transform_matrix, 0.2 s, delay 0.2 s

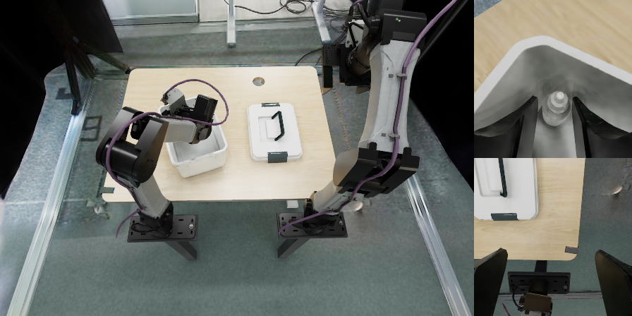R 280 -275 307, 47 1 -88, 0 -100 -1, 87. L 357 220 74, 63 70 -34, 74 -67 -1, 34. Camera -199 8 838, 47 -1 -88, -2 -100 0
right matrix: 0.883 0.001 0.470 0.280 -0.004 -1.000 0.010 -0.275 0.470 -0.011 -0.883 0.307; gripper: 0.087
left matrix: 0.237 0.740 0.629 0.357 0.243 -0.672 0.699 0.220 0.941 -0.013 -0.339 0.074; gripper: 0.034

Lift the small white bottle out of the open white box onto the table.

left matrix: 0.250 0.733 0.632 0.356 0.247 -0.680 0.690 0.220 0.936 -0.016 -0.351 0.071; gripper: 0.031
